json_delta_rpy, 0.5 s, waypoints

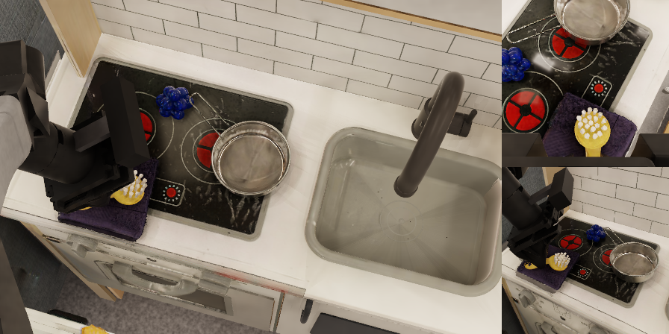R 306 93 96, 22 -42 -88, -86 -50 3, 31. Camera 84 -164 916, 34 10 -93, 27 -96 0

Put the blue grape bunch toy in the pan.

{"arm": {"position": {"x": 4.4, "y": -2.2, "z": 28.8}, "rotation": {"roll": -0.6, "pitch": -0.4, "yaw": 0.5}, "grip": 0.41}}
